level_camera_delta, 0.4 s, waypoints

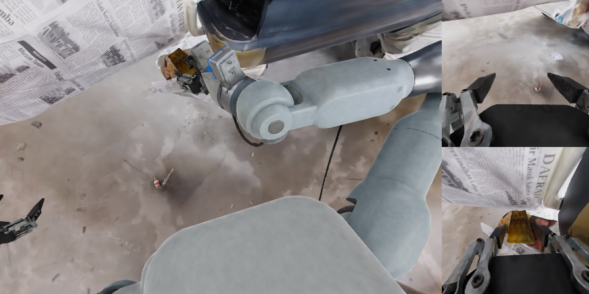R -85 583 355, -54 56 63, 76 0 65, 60. L -485 668 43, 7 59 80, 100 0 -8, 101. Camera 1191, 0 97 25, 100 0 0

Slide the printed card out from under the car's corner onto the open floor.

R501478473498489496501
